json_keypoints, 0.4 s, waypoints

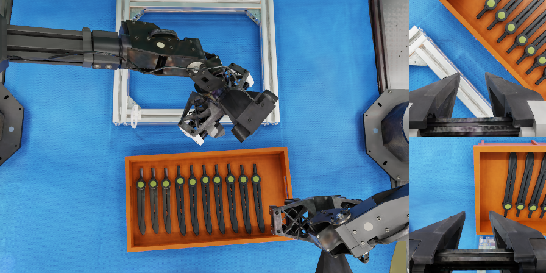R -165 -194 117, 12 -2 -99, -8 100 -3, 30. L -2 -57 105, -27 -34 -90, -77 64 -1, 29. Camera -162 16 787, 19 -4 -98, 1 -100 4
{"right": {"points": [-178.9, -192.0, 236.3, -162.6, -218.9, 117.9, -166.6, -169.1, 116.6]}, "left": {"points": [31.0, -16.0, 212.8, -20.5, -41.1, 104.5, 17.3, -72.4, 104.9]}}

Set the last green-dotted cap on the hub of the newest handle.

{"right": {"points": [-180.3, -207.0, 239.4, -164.4, -232.8, 120.6, -168.3, -182.6, 119.8]}, "left": {"points": [31.0, -15.9, 212.8, -20.4, -41.8, 104.9, 16.6, -72.5, 105.3]}}
